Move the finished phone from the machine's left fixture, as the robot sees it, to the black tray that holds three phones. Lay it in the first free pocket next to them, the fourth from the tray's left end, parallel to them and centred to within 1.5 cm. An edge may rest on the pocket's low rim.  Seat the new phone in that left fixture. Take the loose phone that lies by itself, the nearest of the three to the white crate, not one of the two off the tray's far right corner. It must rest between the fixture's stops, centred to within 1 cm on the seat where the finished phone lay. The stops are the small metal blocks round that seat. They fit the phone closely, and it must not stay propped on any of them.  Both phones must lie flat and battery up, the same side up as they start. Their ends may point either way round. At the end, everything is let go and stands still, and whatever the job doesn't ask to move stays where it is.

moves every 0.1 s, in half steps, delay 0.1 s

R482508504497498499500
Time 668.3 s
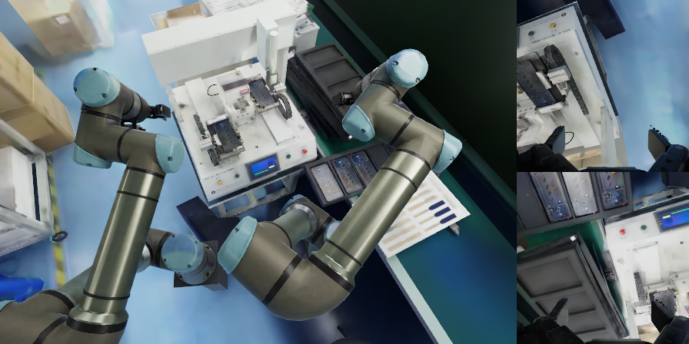C562 R575668399496588548401501490088 L419669386495589546400498492088

R464518508495496498500
R426536518490494498500
R405548524488492497500
R377560530483490497500
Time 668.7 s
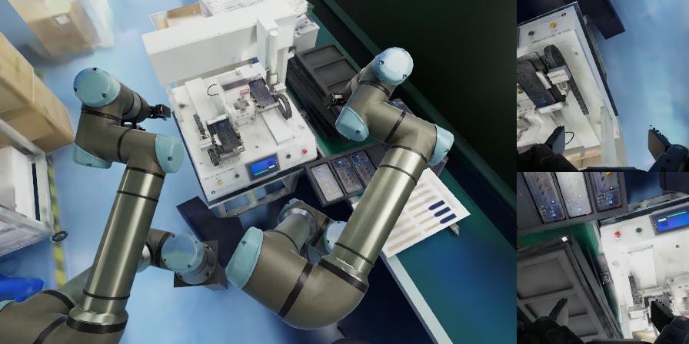C562 R564673401496590543401502487088 L419669386495589546400498492088

R372566533482488495500
R365568534480488496500
R367566533482488495500
R365564534482490495500
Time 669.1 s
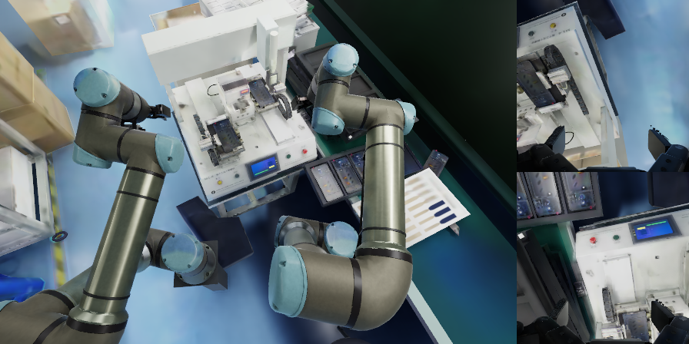C562 R540685407495595532402502479088 L419669386495589546400498492088

R365564534482490495500
R365564534482488495500
R367566533482488495500
R365566534482488495500
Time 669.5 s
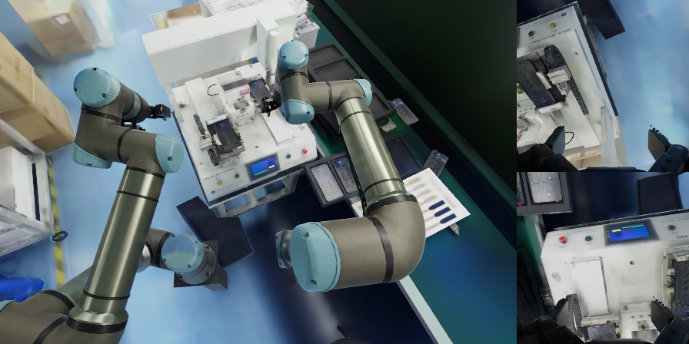C562 R516697413496598521404503472088 L419669386495589546400498492088

R365566534482490495500
R364566532480488496500
R366566531480488496500
R371568531482488495500
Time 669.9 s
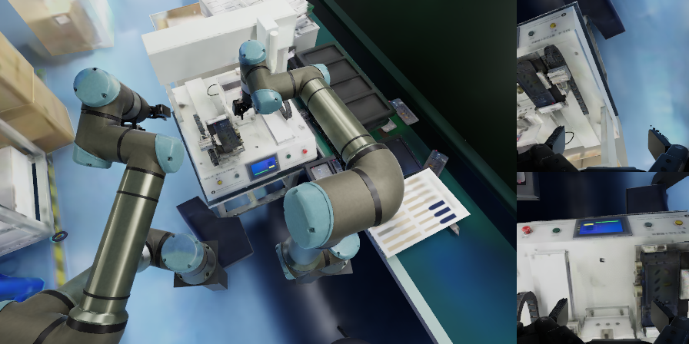C562 R491709419498600509407501465088 L419669386495589546400498492088

R375572531482490495500
R395576526488492497500
R414576524493496499500
R443566516
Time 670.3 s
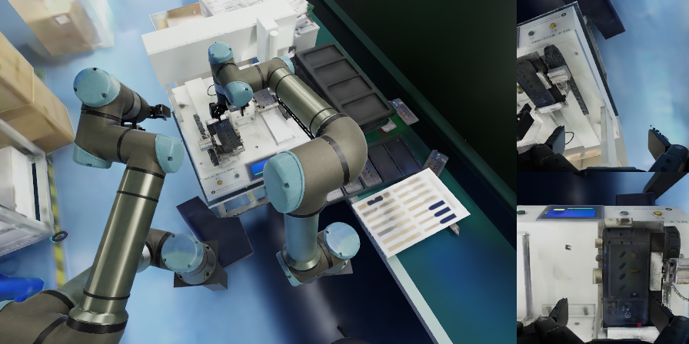C562 R470724425500600501408500460088 L419669386495589546400498492088

R458556514
R480532505
R490514503
hold
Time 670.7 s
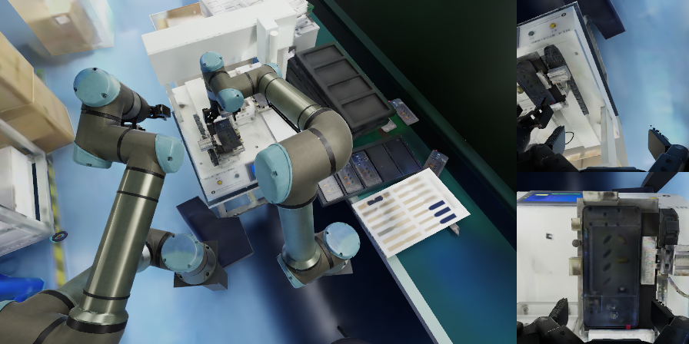C562 R466730426500600501408500460088 L419669386495589546400498492088

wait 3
R497514499
R495528498
R494540496
R496542495
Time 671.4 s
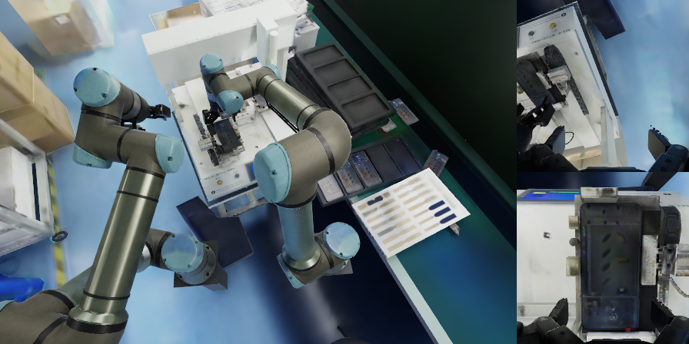C562 R466734426500600501408500460088 L419669386495589546400498492088

R498540496
R499536498
R500522500
R500510500
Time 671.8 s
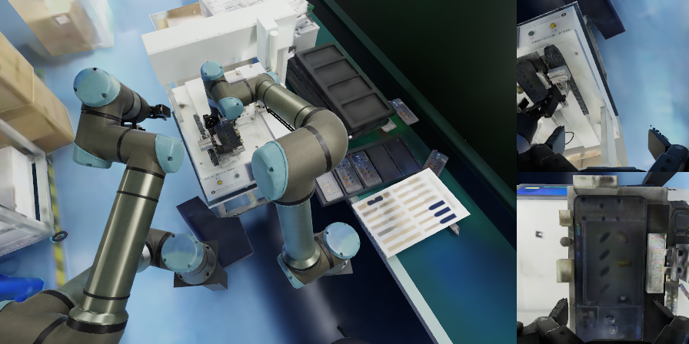C562 R465739426500600501408500460088 L419669386495589546400498492088

hold
hold
R500502500500502500460
R499502498500502500460
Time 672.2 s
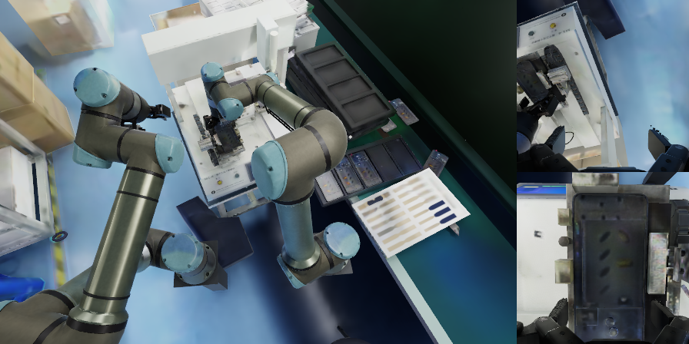C562 R465739426500600501408500460087 L419669386495589546400498492088

R500502500500500500460
R499500498500500500460
R499500498500500500460
R499500498500500500460
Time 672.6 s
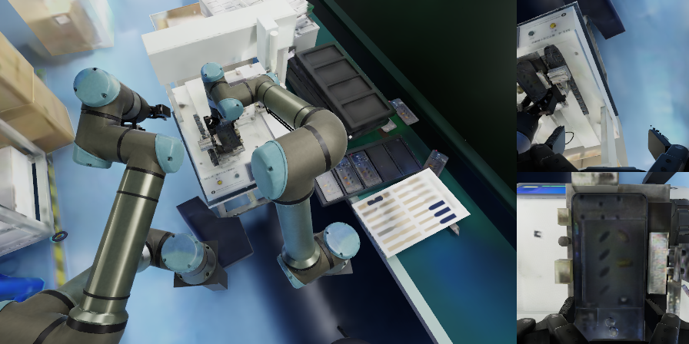C562 R465740426500600501408500460075 L419669386495589546400498492088

R500486500
R500472500
R498448501
R499436503
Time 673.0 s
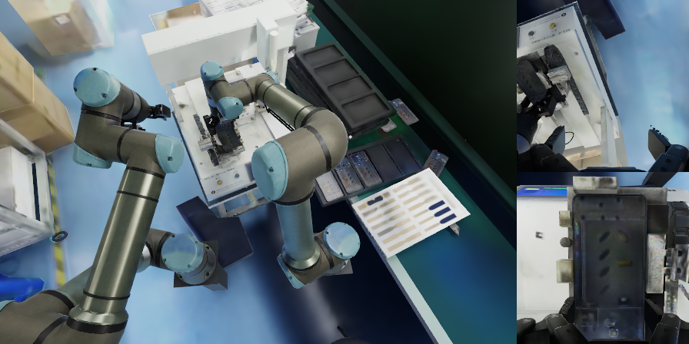C562 R465735426500600500408500460075 L419669386495589546400498492088

R530428488
R560430473500502500490
R605458456501504502490
R626486448
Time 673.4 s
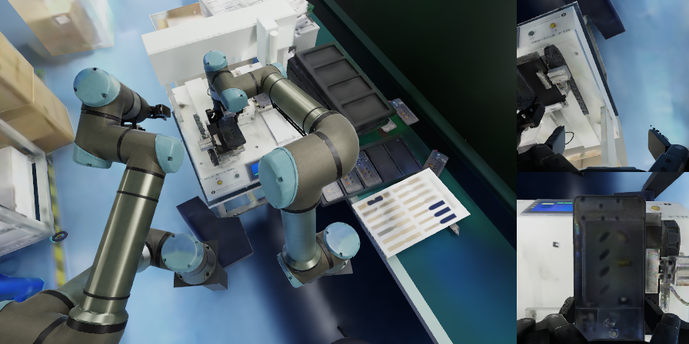C562 R474725422500600500408500461075 L419669386495589546400498492088

R643504442
R640502441502504499490
R640504441
R640504441
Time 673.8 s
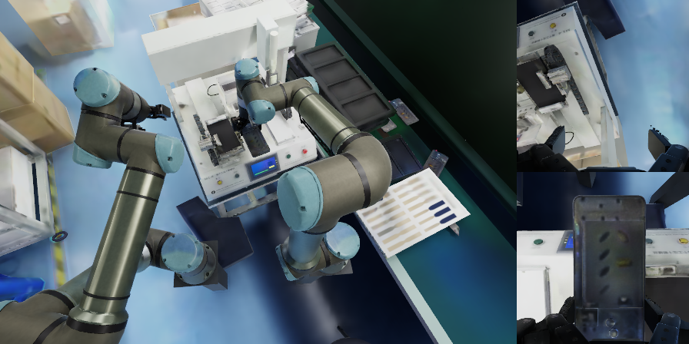C562 R500726410500600501407500462075 L419669386495589546400498492088

R641504443503502501490
R641504443
R641506443503504501490
R640506441
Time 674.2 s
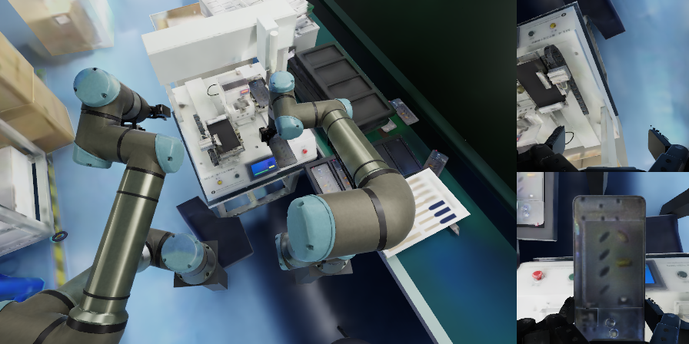C562 R530728398500600502407500464075 L419669386495589546400498492088

R640506441
R640506441501502502490
R643508447
R644508448503504501490
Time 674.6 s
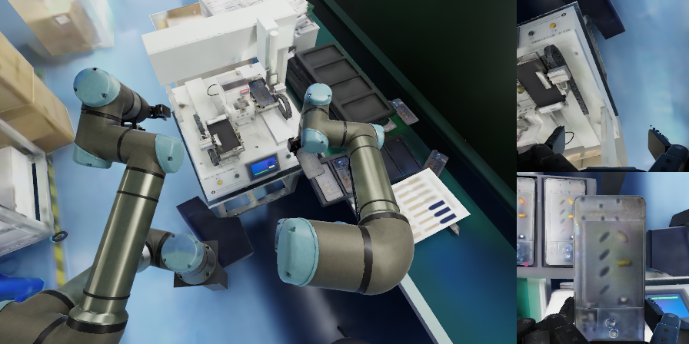C562 R552729389499600502406500465075 L419669386495589546400498492088

R646512463
R649514473
R651520492501502502490
R650522503503504501490
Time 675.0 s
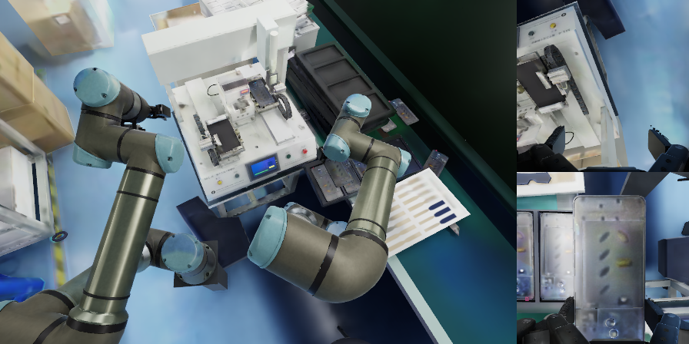C562 R583732384499600503406500466075 L419669386495589546400498492088

R647526525
R645526539
R641528554500502500490
R640532559502504499490
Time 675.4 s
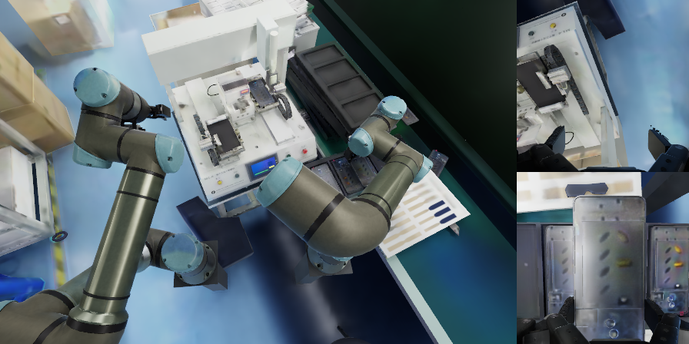C562 R609738391499600504405500467075 L419669386495589546400498492088

R632534563
R626536559
R600538552501502502490
R580540541
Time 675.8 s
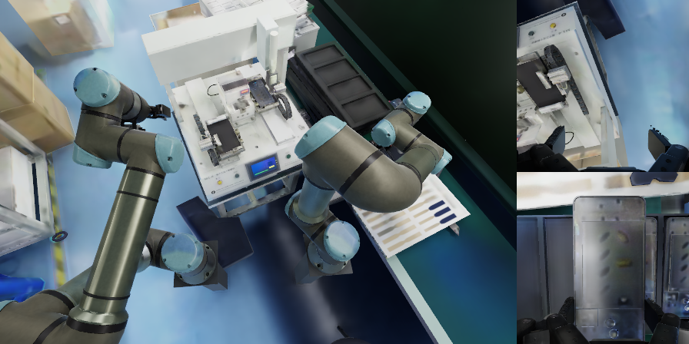C562 R629744400499600504405500469075 L419669386495589546400498492088

R551542533
R542540527
R520524515
R510508506
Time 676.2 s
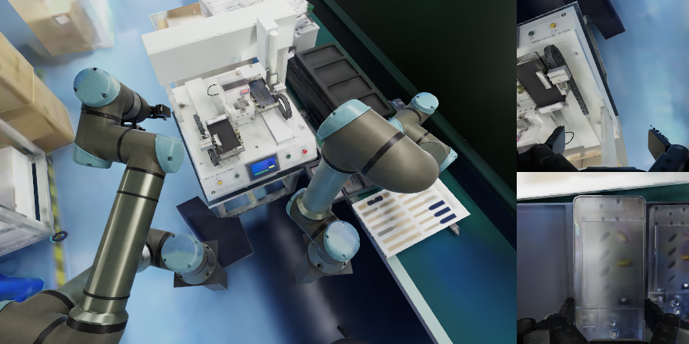C562 R636751405498600504405499469075 L419669386495589546400498492088

hold
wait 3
R500512500
R498526501
R496538500
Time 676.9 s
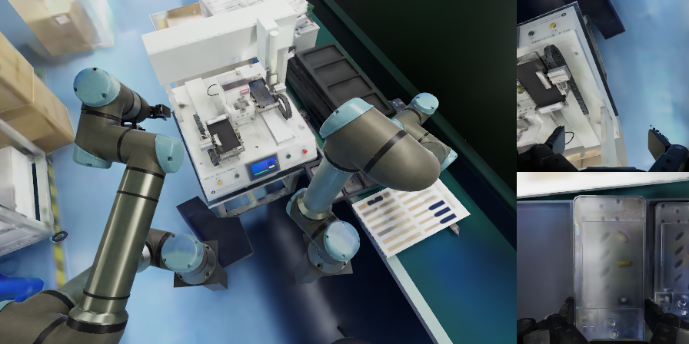C562 R637754405498600505405500469075 L419669386495589546400498492088

R494538501
R494534501
R496532500
R497518499500498500514
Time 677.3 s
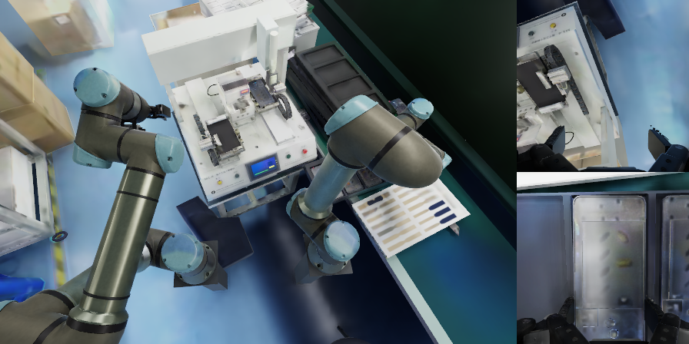C562 R636759406498600505405500469075 L419669386495589546400498492088

R497510499500498500513
R497502499500498500513
R497502499500500500510
hold
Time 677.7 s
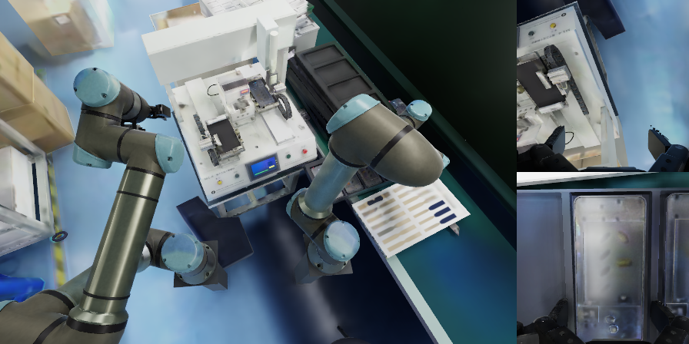C562 R636760406499600505405500469087 L419669386495589546400498492088

hold
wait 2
R500482500498508501500
R502464499498514501500
R533446500498528501500
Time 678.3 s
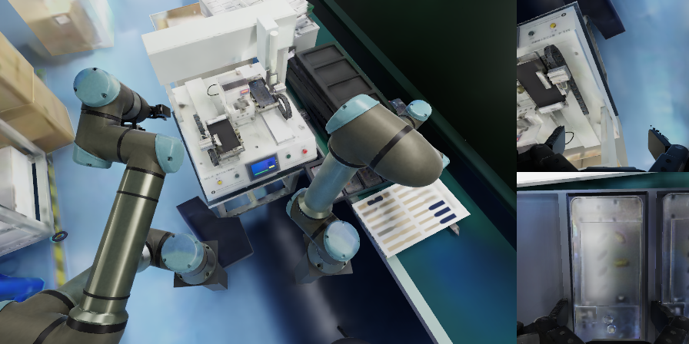C562 R636757405498600504404499473087 L419669386495589546400498492088

R563442501497536499500
R608462499497548499500
R628488498497552499500
R644506495498556501500
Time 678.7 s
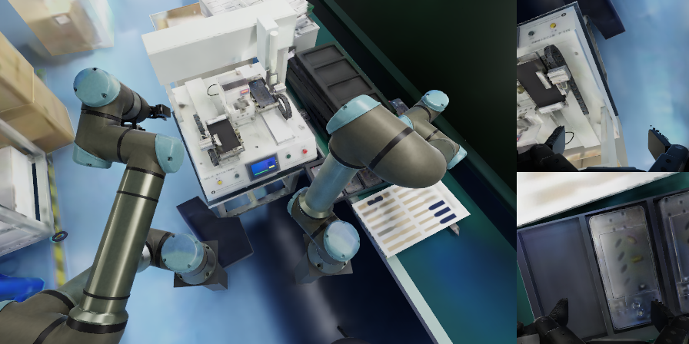C562 R652750405500600503400500499087 L419669386495589546400498492088

R643504498496554502500
R643504498496554502500
R643506498496554502500
R642506496498556501500
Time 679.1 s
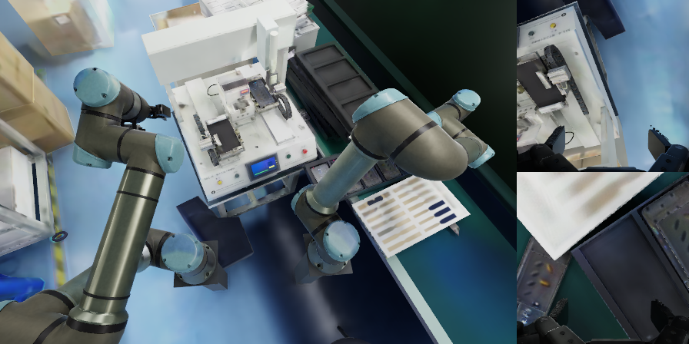C562 R681750405500600502407499537087 L419669386495589546400498492088

R642506496498556501500
R624522496497546499500
R607538497496536500500
R563550496498518501500
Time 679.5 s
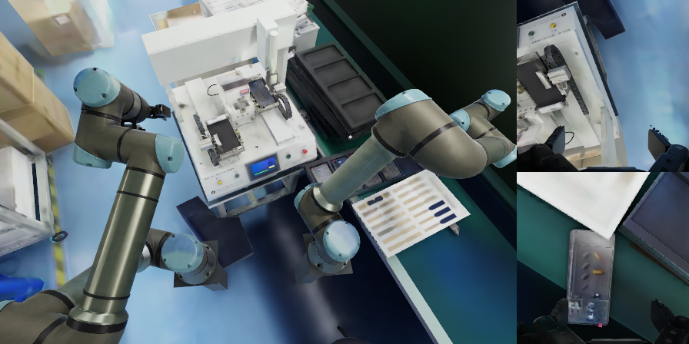C562 R701753405500600500420500560087 L419669386495589546400498492088

R535550499498508501500
R508534498
R504518498
hold
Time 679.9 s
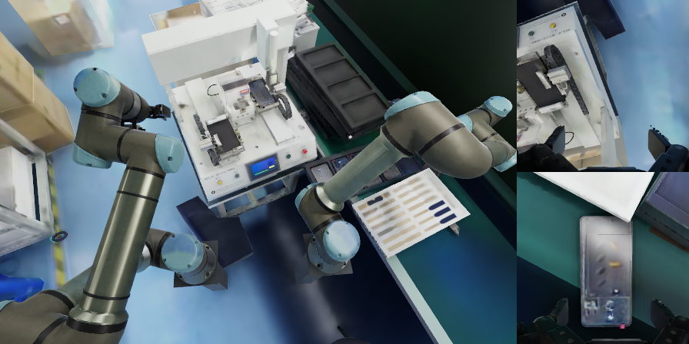C562 R705760405500600499422500562087 L419669386495589546400498492088

hold
R504520505
R508540507
R509558509
R507560505
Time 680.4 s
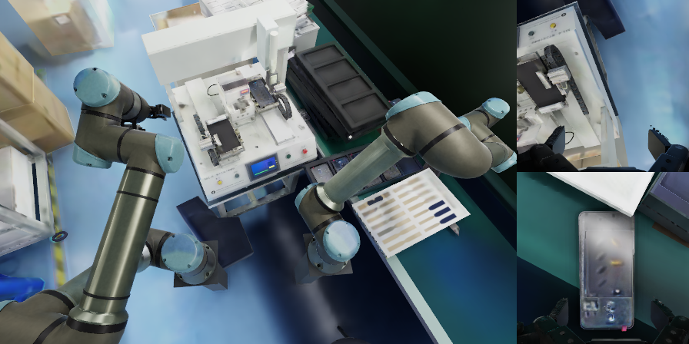C562 R706766406500600500422500562087 L419669386495589546400498492088

R504556503
R500554500
R498534501
R497516499
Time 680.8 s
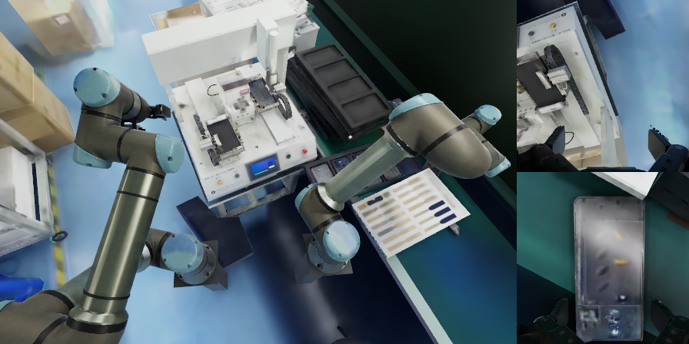C562 R707774406500600500422500562087 L419669386495589546400498492088

hold
hold
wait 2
R502500499500500500460
R502502499500500500460
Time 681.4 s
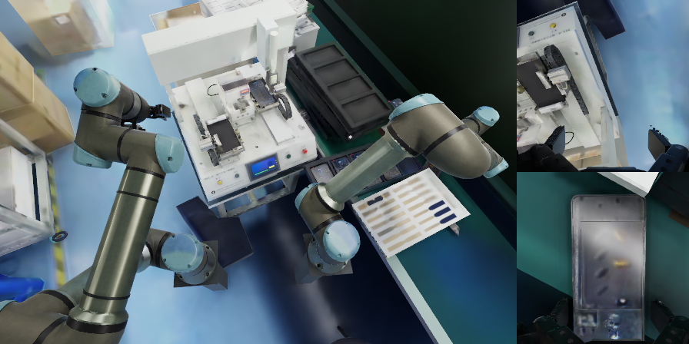C562 R706774406500600499422500562081 L419669386495589546400498492088

R500502500500500500460
R500502500501500502460
R500502500501500502460
R500500500500500500460
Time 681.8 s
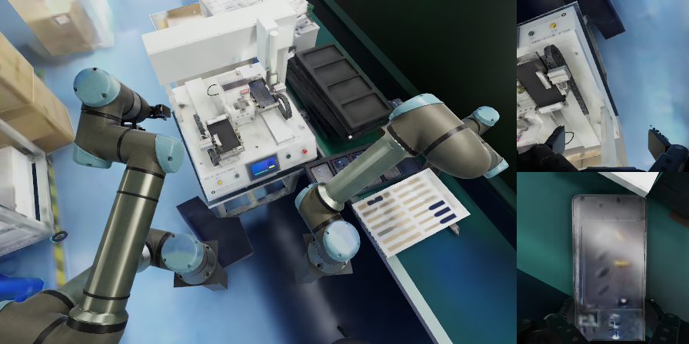C562 R706774406499600500422500562075 L419669386495589546400498492088

R505490506
R511480513
R520472528
R525474534
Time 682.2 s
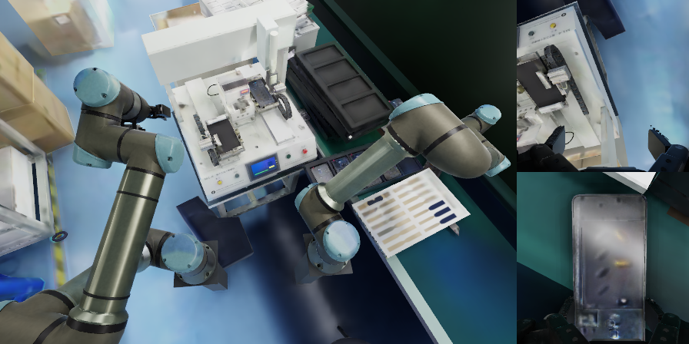C562 R709771409500600499422500562075 L419669386495589546400498492088

R521454530
R511430519
R501396506501496502490
R500374504502492499490
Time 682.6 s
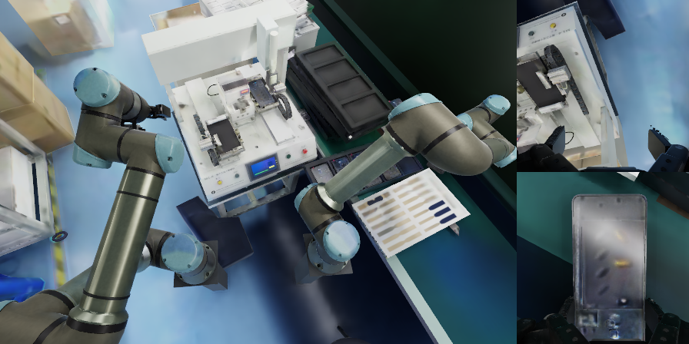C562 R711761412499600499422500562075 L419669386495589546400498492088

R450386489503486501490
R407410474502484499490
R363446464501482502490
R358462464502482499490
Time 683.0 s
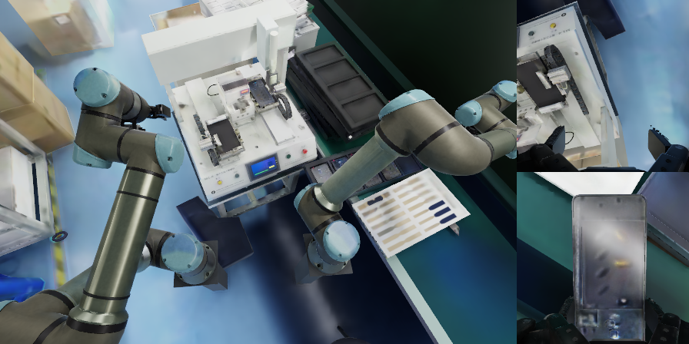C562 R694743407499600500415499553075 L419669386495589546400498492088

R352478460501482502490
R353476462503482501490
R353478462501482502490
R353478462503480501490
